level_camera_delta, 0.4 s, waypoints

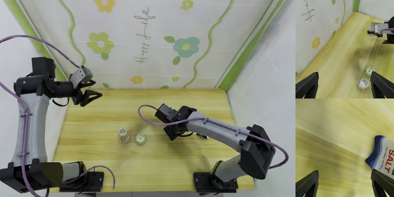R 167 780 347, 19 92 33, 82 -33 47, 67. L -195 546 408, 75 52 42, 50 -2 -87, 66. Camera 908, 2 83 56, 100 -2 0

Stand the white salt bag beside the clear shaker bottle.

R594473522532517494501 L500500500500500500501
